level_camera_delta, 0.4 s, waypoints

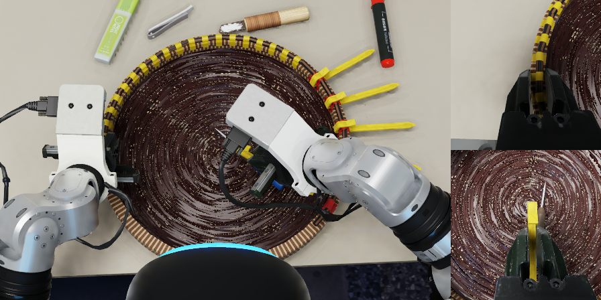R 31 796 298, -54 76 35, 55 0 84, 7. L -161 818 332, 2 67 74, 100 0 -3, 14. Camera 864, -1 93 36, 100 1 0

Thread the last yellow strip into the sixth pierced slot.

R515518494499498499493 L499500500500500500486
